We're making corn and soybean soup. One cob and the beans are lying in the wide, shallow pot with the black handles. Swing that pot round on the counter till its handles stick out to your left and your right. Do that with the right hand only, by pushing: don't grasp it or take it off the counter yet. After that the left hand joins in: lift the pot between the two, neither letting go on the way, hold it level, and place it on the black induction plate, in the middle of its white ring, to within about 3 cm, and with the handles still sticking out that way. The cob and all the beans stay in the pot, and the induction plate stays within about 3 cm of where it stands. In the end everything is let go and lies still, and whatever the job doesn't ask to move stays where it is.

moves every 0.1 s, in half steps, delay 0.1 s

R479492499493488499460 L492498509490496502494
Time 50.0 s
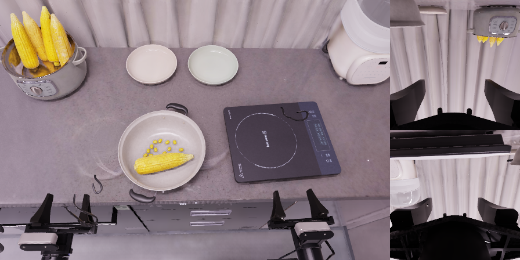C561 R568677303492504600400496493086 L423672297501494600400501501086

R458484500487476499460 L482496516479490502494
R442484499482466496460 L475490523472486500500
R438484498479464493460 L472478523473486502500
R438492498474466492461 L472474526473486502500
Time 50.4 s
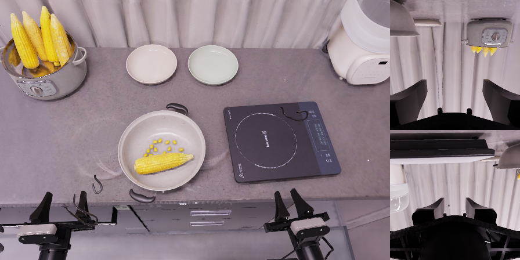C561 R560677302477514596403497477022 L420674300494509599400501494081

R438498498472466489478 L471476527473486502500
R438496498473468488500 L469478529472486500500
R439492499473468488500 L468478530473488499500
R441490501476470488500 L468476530473488499500
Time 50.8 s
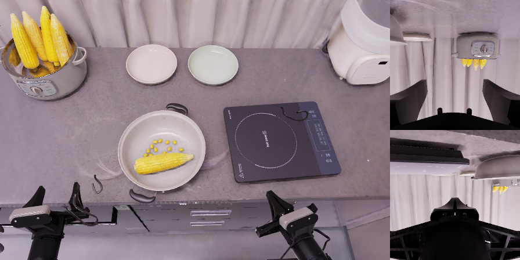C561 R549678301461531587409498459000 L415672304487526596401500486081

R441488501477472486500 L466476532475490497500
R442488499477472486500 L465478533474492495500
R441490498477472486500 L465478533476494493500
R439490496479472485500 L468478533476496490500
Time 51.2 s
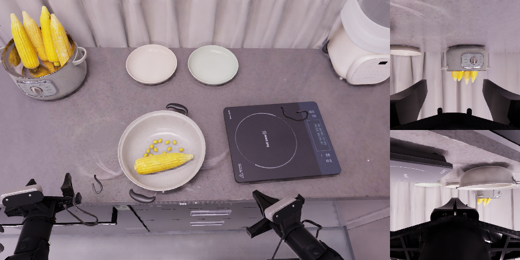C561 R540677301452546575415499447000 L409671309480543588402499479081

R436492496479472485500 L471476536477498489500
R435490495480474483500 L472478537480500486500
R436492496480476483500 L471480536480500486500
R436492496483478483500 L474480536483502486500
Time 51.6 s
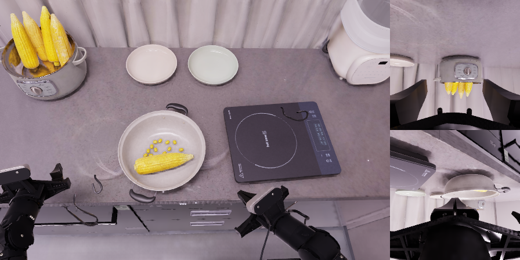C561 R530677300447559561425500434000 L402670314481556580403501476081

R439492496483480483500 L475478534486504483500
R438492495483480483500 L475480534487508482500
R438492495484482482500 L478478534488510480500
R438496495484482482500 L482478536491514477500
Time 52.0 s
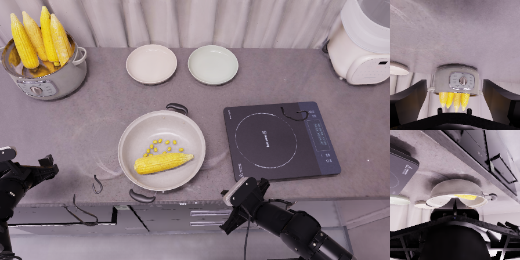C561 R520678300448571548433500426000 L395671320486567573403506476081

R439494494486484480500 L486478534494516475500
R441494492486484480500 L490478533497520472500
R441494492487484482500 L493476533500522472500
R443494492487484482500 L499474530504526470500
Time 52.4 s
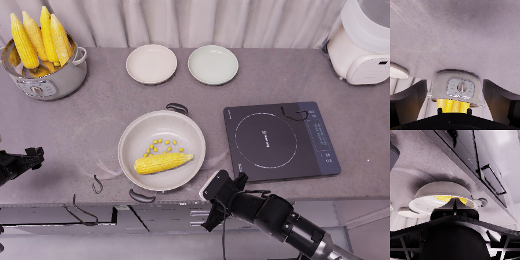C561 R508679300452580537440500420000 L387672325498573569403516480081

R445492491487484482500 L505472530507530467500
R448492488487486482500 L519468518510524476500
R452492486488486483500 L531464511511518483500
R472490486493490487500 L540458502511514489500
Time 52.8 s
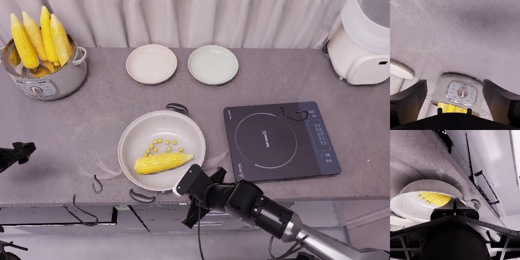C561 R498680300458586527446500416000 L383674329510573567404525487081

R480488486494492489500 L541458501510512490500
R483484486496492490500 L541458501510510490500
R481484487494492492500 L541458501511510491500
R493482487496494493500 L541460501510510490500
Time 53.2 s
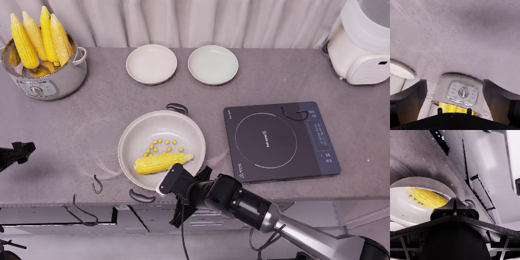C561 R492681300461589523450500414000 L383673329511573567404525488081

R497482489496494493500 L541460501510510490500
R500480486497494494500 L541460501510510490500
R498478484497494494500 L541460501510510490500
R498478484497494494500 L541460501510510490500
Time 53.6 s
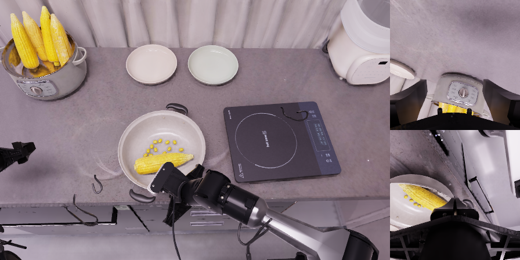C561 R489683300464591520451500413000 L383673329512573567404526488081

R498478484496494493500 L535464501510508493500
R503478486497496494500 L527472501508506494500
R508476486 L517484500504504496500
R514472486 L513490498
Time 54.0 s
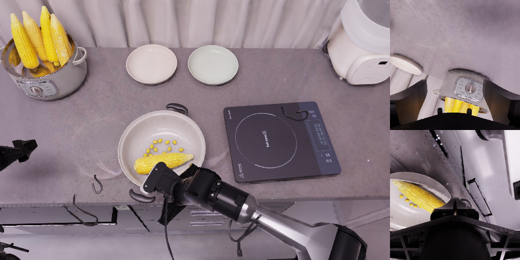C561 R486684300466592518453500412000 L386669329515570569405529491081

R517470486 L511492500
R517470486 L510494498
R517472486 L510494498
R517472486 L510494498
R517472486 L510494498
R517470486 L510494498
R517470486 L510494498
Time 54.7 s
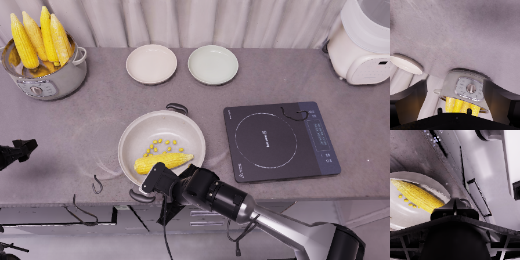C561 R486684300467593518453500412000 L386669329516570569405529492081

R515474487 L508494500
R514474489 L506496500
R513474490
R513472490
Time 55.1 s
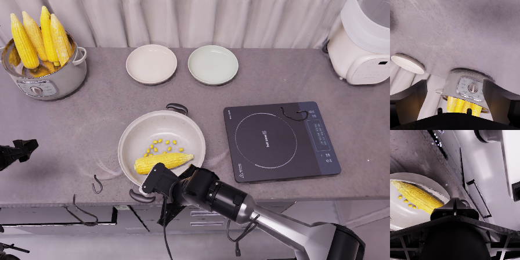C561 R486683299467593517453500411000 L387668329517570570405530492081

R514474491
R514474491
R513474490
R513472490
R514472491
R514472491
R513472490
R513472490
R514474491
R514472491
R514474491
R513474490
R517492488
R520510488
R506534494501498504500
R489546503
R486534506
